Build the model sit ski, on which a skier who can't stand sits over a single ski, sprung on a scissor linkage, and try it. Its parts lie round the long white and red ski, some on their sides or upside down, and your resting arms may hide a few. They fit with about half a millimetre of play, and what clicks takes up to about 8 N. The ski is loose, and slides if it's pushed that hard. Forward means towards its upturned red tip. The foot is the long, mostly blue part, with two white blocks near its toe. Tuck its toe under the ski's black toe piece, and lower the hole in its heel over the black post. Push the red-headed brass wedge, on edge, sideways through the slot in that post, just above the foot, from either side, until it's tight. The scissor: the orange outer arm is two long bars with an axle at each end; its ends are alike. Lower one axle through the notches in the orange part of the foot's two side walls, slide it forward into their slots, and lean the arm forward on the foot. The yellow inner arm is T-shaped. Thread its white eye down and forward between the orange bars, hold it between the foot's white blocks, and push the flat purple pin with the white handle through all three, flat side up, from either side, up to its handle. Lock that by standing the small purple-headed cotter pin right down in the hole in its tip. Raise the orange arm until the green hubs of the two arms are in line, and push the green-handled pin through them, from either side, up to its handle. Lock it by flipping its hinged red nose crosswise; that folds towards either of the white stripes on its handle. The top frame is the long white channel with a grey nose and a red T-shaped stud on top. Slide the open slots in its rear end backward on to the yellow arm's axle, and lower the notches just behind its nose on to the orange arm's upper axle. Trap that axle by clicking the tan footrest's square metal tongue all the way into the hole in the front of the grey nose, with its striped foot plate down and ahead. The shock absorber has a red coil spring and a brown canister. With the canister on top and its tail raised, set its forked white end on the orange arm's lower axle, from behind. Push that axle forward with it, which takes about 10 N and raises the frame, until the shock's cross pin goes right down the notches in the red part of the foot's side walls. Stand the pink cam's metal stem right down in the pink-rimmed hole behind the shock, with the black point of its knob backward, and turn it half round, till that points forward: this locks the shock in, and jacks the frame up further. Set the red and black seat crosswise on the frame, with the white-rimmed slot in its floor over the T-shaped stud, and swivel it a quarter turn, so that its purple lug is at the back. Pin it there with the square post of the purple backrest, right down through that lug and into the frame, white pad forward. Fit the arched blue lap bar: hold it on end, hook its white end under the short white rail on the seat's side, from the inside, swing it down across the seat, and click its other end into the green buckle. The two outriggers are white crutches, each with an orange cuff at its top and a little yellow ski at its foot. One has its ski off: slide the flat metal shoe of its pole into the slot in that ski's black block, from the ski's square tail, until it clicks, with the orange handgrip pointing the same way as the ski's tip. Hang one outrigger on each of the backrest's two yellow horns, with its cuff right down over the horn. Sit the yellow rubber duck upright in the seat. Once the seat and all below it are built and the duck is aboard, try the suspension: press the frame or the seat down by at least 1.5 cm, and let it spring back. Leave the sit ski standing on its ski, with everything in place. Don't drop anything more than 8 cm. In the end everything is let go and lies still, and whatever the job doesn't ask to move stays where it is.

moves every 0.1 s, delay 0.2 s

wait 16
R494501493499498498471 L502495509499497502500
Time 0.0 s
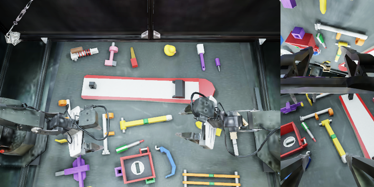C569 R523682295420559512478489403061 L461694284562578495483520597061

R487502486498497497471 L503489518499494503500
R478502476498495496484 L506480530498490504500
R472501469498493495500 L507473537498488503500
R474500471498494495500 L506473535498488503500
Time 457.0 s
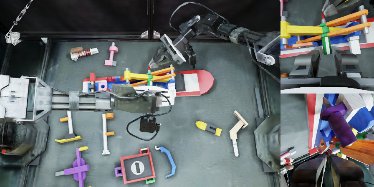C569 R502693348427549452475546585000 L502692328502587549600501494019

R495502501
R495503499
R495502498
R495502498
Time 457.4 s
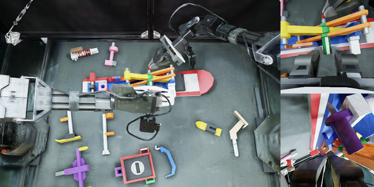C569 R502695349427549452475546585000 L502692328502587549600501494019

R495503496
R495504494
R495503492
R495503491
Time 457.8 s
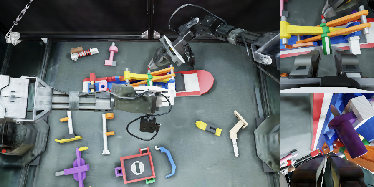C569 R502696349427549453475545586000 L502692328502587549600501495019

R495503490
R495502490
R495503488
R495501489
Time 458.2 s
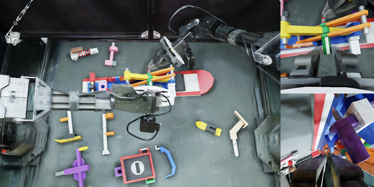C569 R502697349426549454476545586000 L502692328502587549600501495019

R495500490
R495501490
R495501489
R495501490
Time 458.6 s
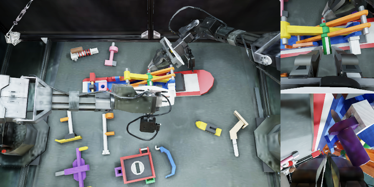C569 R502697348426549454476545586000 L502692328502587549600501495019

R495500490
R495500490
R495501490
R495501489
R495501490
R496501490
R496501490
R495500490
R501495498
R506488506
R506489505
R504490507
R502492508
R502491509
R502492509
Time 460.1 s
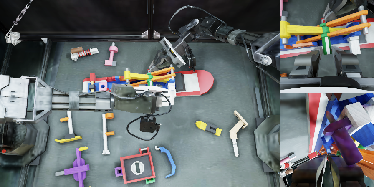C569 R503697347428549451473546585000 L502692328502587549600501494019

R502492509
R502492509
R502492509
R502492509
R502492509
R502491510
R502492509
R502492509
R502492509
R502492509
R502492509
R501492508
R501493506
R502495505
R502495505
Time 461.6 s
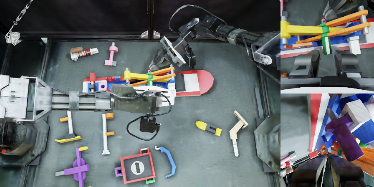C569 R503696348428549451474546585000 L502692328502587549600501494019

R501494506
R502495505
R501494505
R502495505
R502495505
R502495505
R502495505
R502495505
R501495504
R501497503
R500498501
R500498501
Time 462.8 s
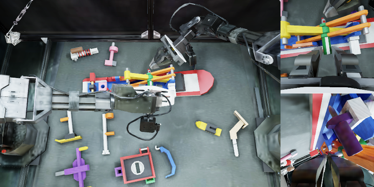C569 R503695349428549452474545585000 L502692328502587549600501494019

hold
R500498501
hold
R498498500
R496497501 L500500501
R494495499
R493496498 L499500502
R494499496 L499500503
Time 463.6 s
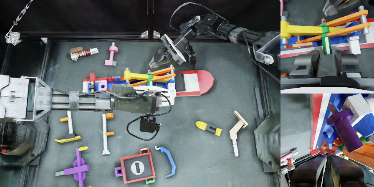C569 R503694350427549452475545585000 L502692328502587549600501494019

R493502492500498500500 L499500503
R493505489 L499500503
R493506489 L499500503
R494507489500498500500 L499500503
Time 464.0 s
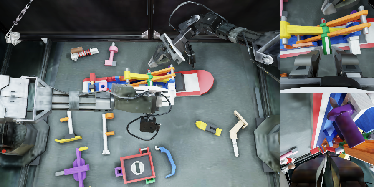C569 R502694349427549452474545585000 L502692328502587549600501494019

R495509488 L498500503
R496508489 L499500503
R497510490 L499500503
R498510489 L499500503
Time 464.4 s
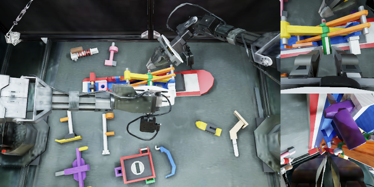C569 R500694348427549452474544586000 L502692328502587549600501494019

R498512487498498499500 L499500503
R498513485498497499500 L499500503
R498513484498497499500 L499500503
R498512484498497498500 L499500503
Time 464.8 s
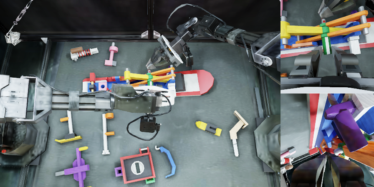C569 R500694348427549453474544586000 L502692328502587549600500494019

R499512484498497498500 L498500503
R498511484499497498500 L498500503
R498511484498497498500 L499500503
R498510485498497498500 L499500503
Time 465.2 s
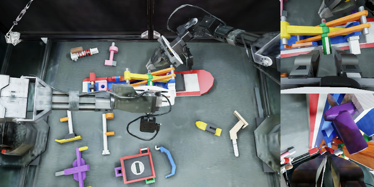C569 R500694348426548453474544586000 L502692328502587549600500494019

R498510485498497498500 L499500503
R498509485499497498500 L498500503
R498510485499497498500 L498500503
R498510485499497498500 L499500503
R498509486499497499500 L498500503
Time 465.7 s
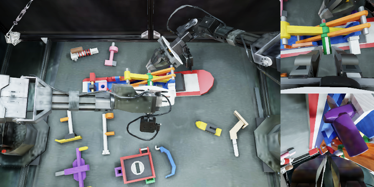C569 R500695347426549453474544586000 L502692328502587549600500494019

R498509486499497499500 L499500503
R498508486498497499500 L498500503
R498509486498497498500 L499500503
R498509486498497498500 L498500503
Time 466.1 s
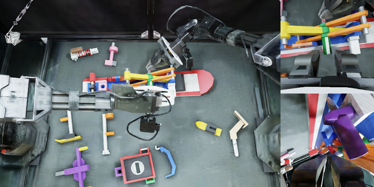C569 R500695347426549453474544586000 L502692328502587549600500494019

R499508487499497499500 L498500503
R498509486498497498500 L499499502
R498509486498497498500 L499499502
R498508486498497498500 L499499503
R498507487499497499500 L499499503
R498508486499497499500 L499499503
R498508486499497499500 L498500503
R498507487499497498500 L499499503
R498507487498497498500 L499500503
R498508486498497499500 L499500503
R498507488499497499500 L499500503
R498507488499497499500 L499499503
R498507487499497499500 L499500502
R498507488499497499500 L499500503
R498507487499497499500 L499500502
R498507488499497499500 L499499503
R498506492 L500500501
R499504498499498499500 L501500500
R499502502500499500500
R499501506
R499504505499501500500
R502505506
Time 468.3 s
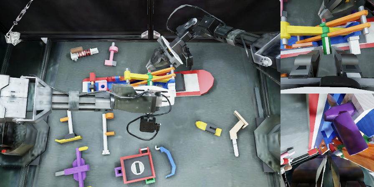C569 R500694348427549452473543586000 L502692328502587549600501494019

R504506506
R505505507
R505505506
R504505506
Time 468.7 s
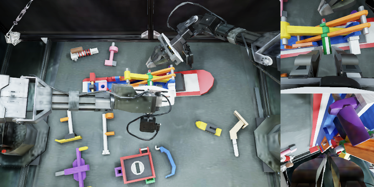C569 R500693350426549453473543586000 L502692328502587549600501494019

R505506506
R504507504
R502508502
R501509500
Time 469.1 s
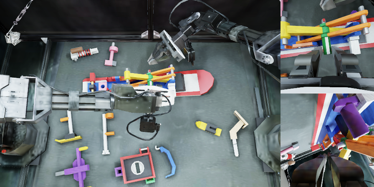C569 R502691352426549453473542587000 L502692328502587549600501494019

R500509499
R500509499
R500509499
R500509499
R500510498
R500506499
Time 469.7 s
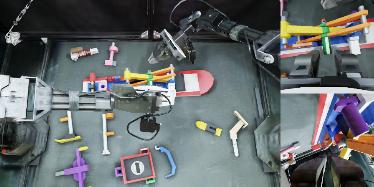C569 R502692352426549453474543586000 L502692328502587549600501495019

R499503499
R499502499
R500502500
R500503499
R500503499
R500503499
R500503499
R500503499
R500503499
R500503499
R500502499
hold
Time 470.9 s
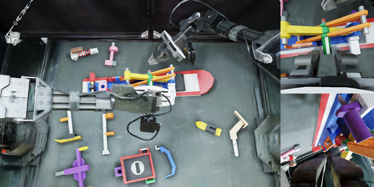C569 R502693352427549453474544586000 L502692328502587549600501495019

hold
hold
L500500500499500500514
L500500499499500499511
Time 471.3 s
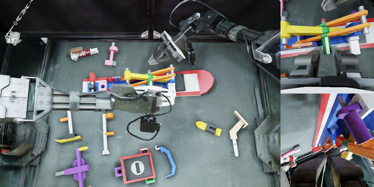C569 R502694352427549453474544586000 L502692328502587549600501495019

L499500500500500500507
L497500500
L496501499
L496501499
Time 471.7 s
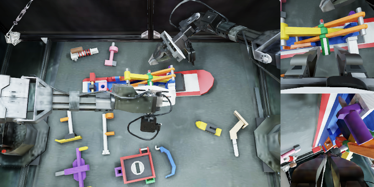C569 R502694352427549453474544586000 L503692328504587550600500493029

L497501498
L496501498
L497500498
L497501499
L497501498
L497501498
L497501498
L497501499
L497501498
L497500499
L497501499
L497501499
L497501499
L497501499
L497501500
L498501499
hold
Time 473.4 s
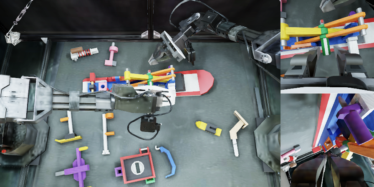C569 R502694352427549453474544586000 L502692328503587549600501494029

L498501499
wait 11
L500497499
L500497499
L500484493
L501473486
R504496502 L495463493499496497500
R509493504 L489459501497494495500
R512489507 L485460508497492495500
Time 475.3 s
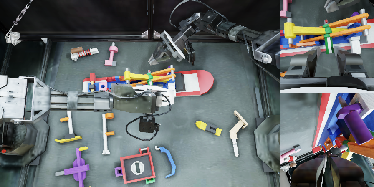C569 R502694352427549453474544586000 L500687326500587549600502497029

R508482498 L478465518497489495500
R502475487502501501500 L475471523496488495500
R497472477 L472475525496487495500
R495480480 L479484518497490497500
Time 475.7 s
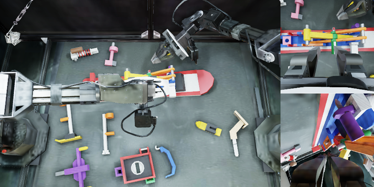C569 R505690352427549453474544586000 L493675330500589545600496508029

R493481474 L478486516497490497500
R494480469501501500500 L474485514496490496500
R493477463 L469481518496488495500
R494481470 L476486516497490496500
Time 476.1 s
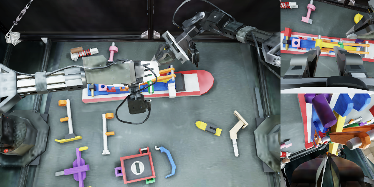C569 R503684344426549454474543587000 L485670336498591541598493520029

R494484470501500501500 L475488514497490496500
R493485466 L472487512496489496500
R492484461501501501500 L466484515496487496500
R493488467 L474489512497490497500
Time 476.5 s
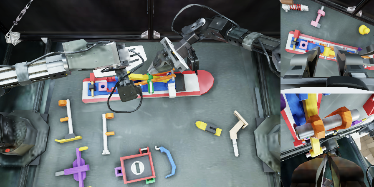C569 R501679334426550455474541587000 L476664341498593537594488533029

R493491468 L474490509497490496500
R492492466501501501500 L471490507496489496500
R490491459 L466487509496487495500
R492494467 L475491508497491497500
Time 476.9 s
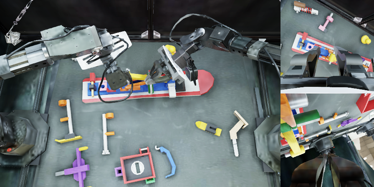C569 R498675323425549456474540588000 L466659345498594534588485546029

R493496468500501500540 L475493506497491497500
R493497466500502500540 L472492504496490496500
R491496459500502500540 L466489505496487494500
R493498467500500500530 L475493504497490496500
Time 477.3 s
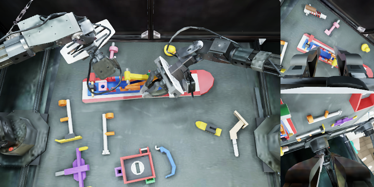C569 R495673312424549457475538589031 L456655347499595530581483557029

R495499468500501500517 L476495501497490496500
R496500466500502499507 L473494499496490496500
R495500458 L467492500496487495500
R497500466 L476496501497490497500
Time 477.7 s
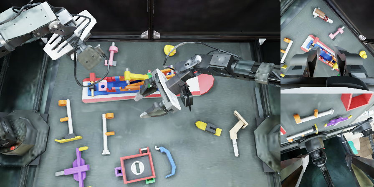C569 R492672300424550459476537590061 L446651348502596527571480567029

R499502468 L478497498497491496500
R500503466 L476497495496490495500
R499503458500502499500 L470495495496488494500
R500503466 L478498497496490496500
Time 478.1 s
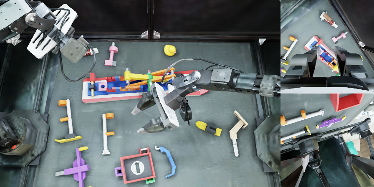C569 R490672289424550459476537590061 L436647347505597525561477576029

R503504467 L480499495496491496500
R505505466500502498500 L478500492496490496500
R505506459 L473498491496488495500
R505506466 L481500494497491496500
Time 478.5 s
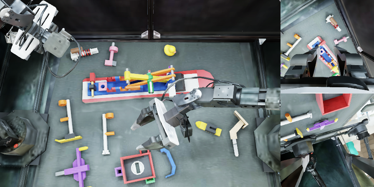C569 R490673277423551460478537590061 L427645345508597523549476584029

R508506468500501498500 L483501493497491496500
R511507468501502497500 L483502491496491496500
R513508460501502497500 L480501490496490495500
R511507468 L486503494497492497500
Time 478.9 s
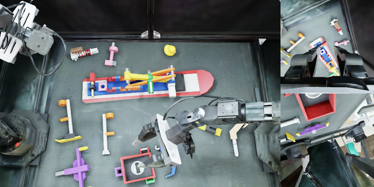C569 R492674265424552462479536591061 L419643342512597523538474589029

R514508470501501497500 L495504498497496499500
R517510471502501496500 L501506501497499501500
R521511463502501496500 L503506503497499501500
R517508471 L503506503
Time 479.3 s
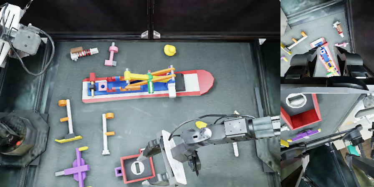C569 R495676254425555464482536591061 L415642340514596523531474591029

R519510474502501497500 L503506503
R523511475503501496500 L503506503
R529513469503501496500 L503506503
R522511476502500497500 L503506503
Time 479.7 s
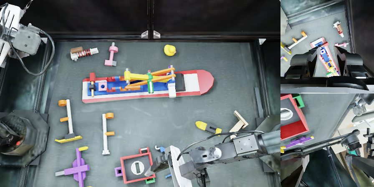C569 R501678244426557466484535592061 L415642340514596523530474592029

R525512479503501496500 L503507503
R529514481503502495500 L502505502
R535515476504501495500 L502503502
R527512481503500497500 L501503501
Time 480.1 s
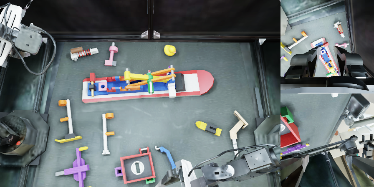C569 R509681236428561468487533594061 L415643340513597522530475592029

R528512486505500497500 L501503501
R532514488506500497500 L501502502
R540516485507500496500 L501503501
R530513488505500497500 L501503502
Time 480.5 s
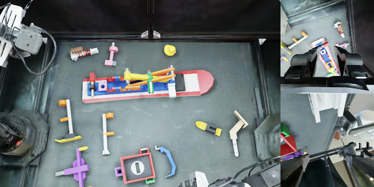C569 R519683229430565471489530595061 L416643340513597522530475592029

R530513493506500496500 L501503501
R535515496507501496500 L501502502
R542516495508500495500 L501503502
R532513495506499497500 L501503502
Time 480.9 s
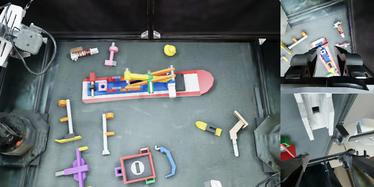C569 R530686226432569475491525596061 L416643340513597522530475592029

R532514501507500497500 L501503501
R536515505509500497500 L501502501
R543515505510500496500 L501503502
R532513504508499497500 L501503502
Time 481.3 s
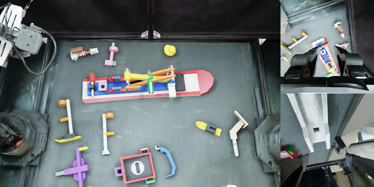C569 R541689224434573480492519598061 L416643340513597522530475592029

R530514508508500497500 L501502502
R530514512509500498500 L501502501
R531513512510499498500 L501502501
R527512510509499498500 L501502501
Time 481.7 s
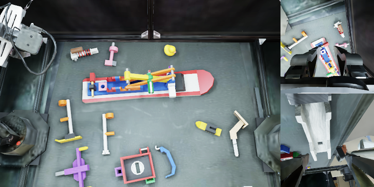C569 R552692226437576486492512599061 L416643340513597521530476592029

R516515510507500499500 L501502501
R508518509506499500500 L501502501
R503519508506499500500 L501502501
R502517507506498499500 L501502501
